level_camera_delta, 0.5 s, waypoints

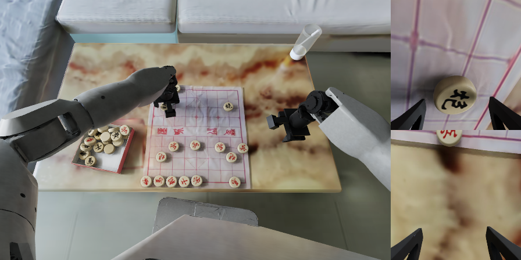R 335 683 268, -14 99 -5, -9 4 100, 67. L -140 793 451, -20 98 2, -95 -19 -26, 66. Base. Head 8 68. Camera 822, 0 93 38, 100 0 0

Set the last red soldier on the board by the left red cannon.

R500500500500500500501 L490443495509478490502 B500500500
